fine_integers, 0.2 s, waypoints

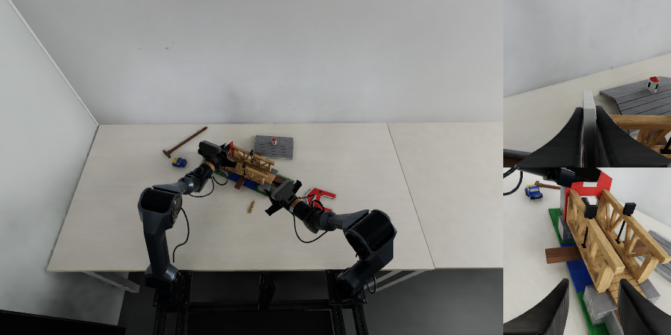R 320 -52 138, 73 58 -36, 66 -74 14, 38. L 503 121 147, 87 -43 -25, -44 -90 1, 8. Camera -170 17 1070, 53 0 -85, -1 -100 -1
31984,-5238,13821,-21701,-9526,-15758,3842,50251,12105,14704,22162,-5073,17186,787

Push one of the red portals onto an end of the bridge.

32002,-5264,13829,-21730,-9490,-15719,3938,49760,11437,14800,22078,-5114,17156,0
